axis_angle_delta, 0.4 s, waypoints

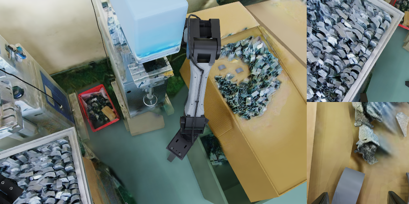R 180 -655 -31, -35 -60 -72, -89 46 5, 47. L 270 271 296, 44 0 -90, 1 -100 0, 98. Camera 0 22 808, 23 -32 -92, -79 -61 1

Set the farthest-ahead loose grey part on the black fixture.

right position: 0.0 -0.8 -0.8; rotation: -0.16 -0.24 -0.96 5.9; gripper: 4.6
left position: 0.0 0.0 0.0
